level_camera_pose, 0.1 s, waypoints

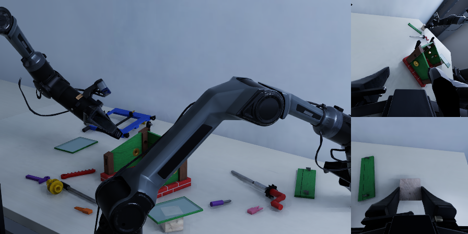R 421 529 1128, 33 76 56, 87 0 -50, 49. L -162 485 1390, 80 51 -31, -4 -47 -88, 100. Camera 577, 0 31 95, 100 0 0
R605632532533576556587500450049 L460621597580551469496453412100

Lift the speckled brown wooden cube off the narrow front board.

R605632532532576556587500450062 L459621597580551469496453412100
